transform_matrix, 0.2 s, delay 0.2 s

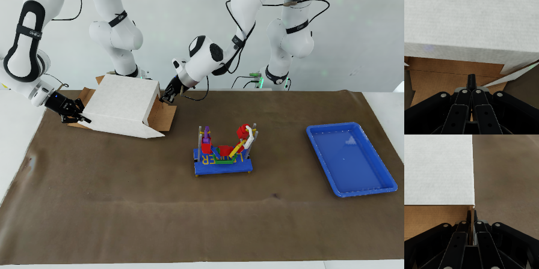R 395 -498 73, 18 74 -64, 98 -21 3, 4. L 295 -190 93, -4 -65 -75, -100 9 -3, 0. Camera 1041 -46 876, -58 3 -82, 2 100 2
right matrix: 0.114 0.977 0.178 0.395 0.634 -0.209 0.744 -0.498 0.765 0.028 -0.644 0.073; gripper: 0.004
left matrix: -0.089 -0.995 -0.040 0.295 -0.750 0.093 -0.655 -0.190 0.655 -0.028 -0.755 0.093; gripper: 0.000

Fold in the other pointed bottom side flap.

right matrix: 0.116 0.977 0.178 0.395 0.633 -0.211 0.745 -0.498 0.765 0.027 -0.643 0.073; gripper: 0.000
left matrix: 0.010 -1.000 -0.002 0.348 -0.790 -0.006 -0.613 -0.161 0.613 0.008 -0.790 0.111
